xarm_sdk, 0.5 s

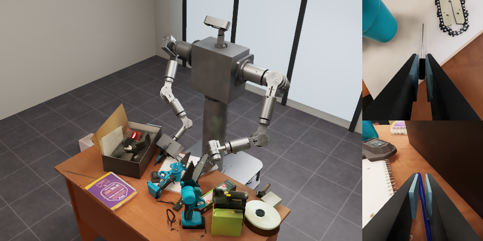R 471 -56 20, 83 -9 -55, -11 -99 1, 8. L 463 210 33, -6 -51 -86, -96 26 -9, 8. Camera 1501 1045 1330, -62 -55 -56, -67 75 0
right.set_servo_cartesian([471.2, -56.4, 19.6, 179.4, -56.6, -5.7])
right.set_gripper_position(88)
left.set_servo_cartesian([462.6, 209.9, 32.7, -174.2, -30.4, -108.2])
left.set_gripper_position(85)

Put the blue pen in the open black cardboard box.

right.set_servo_cartesian([466.3, -58.5, 19.6, 179.9, -56.4, -6.3])
right.set_gripper_position(48)
left.set_servo_cartesian([462.4, 210.1, 32.4, -174.3, -30.4, -108.1])
left.set_gripper_position(0)
